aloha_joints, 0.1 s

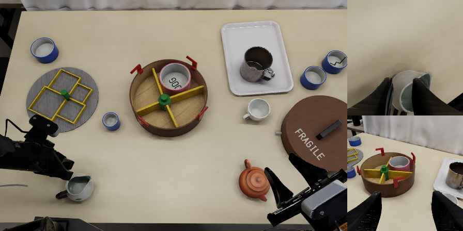R joints 30 5 -20 -1 35 2, 143 -214 262, 82 48 -30, 51 -86 1, 53. L joints 17 68 -31 -25 60 58, 174 267 113, 14 -33 -93, -47 -85 24, 22. Camera 8 -16 849, 37 3 -93, 3 -100 -1
[0.304, 1.179, -0.536, -0.432, 1.053, 1.016, 0.22, 0.531, 0.093, -0.350, -0.021, 0.615, 0.026, 0.53]

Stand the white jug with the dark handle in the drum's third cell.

[0.390, 1.140, -0.463, -0.491, 1.119, 1.143, 0.23, 0.531, 0.093, -0.350, -0.021, 0.615, 0.026, 0.53]
